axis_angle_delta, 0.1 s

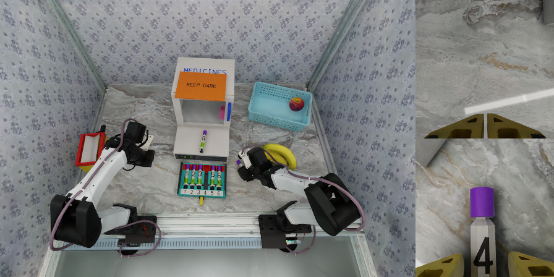R 236 -169 17, 45 27 -85, 51 -86 0, 29. L 235 248 119, 26 -8 -96, -20 -98 3, 0. Camera -161 -1 978, 50 0 -86, -1 -100 0

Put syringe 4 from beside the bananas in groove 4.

right position: -0.2 0.1 -0.1; rotation: 0.16 0.64 0.76 0.5; gripper: 3.0
left position: 1.1 0.0 2.2; rotation: 0.12 -0.97 -0.23 5.2
